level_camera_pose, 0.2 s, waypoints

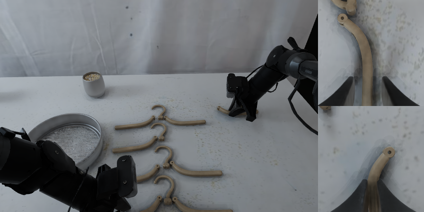R 239 468 530, -33 93 16, 10 -14 99, 12. L -75 465 200, 47 88 5, 16 -3 -99, 28. Camera 485, 0 64 77, 100 1 0
R560617383467593516510486599012 L481616300547588505516497401028

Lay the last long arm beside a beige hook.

R552609379468593516514488598000 L481611300549587505514498401028
